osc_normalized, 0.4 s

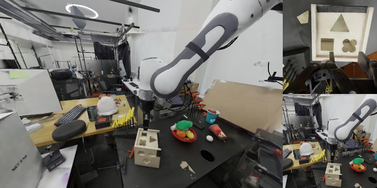R 611 250 228, 1 2 -100, -70 71 1, 43. Camera 325 529 564, 71 -61 -35, -65 -76 1

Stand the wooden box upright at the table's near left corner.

[0.011, 0.021, -0.069, -0.004, 0.009, -0.011, 0.01]
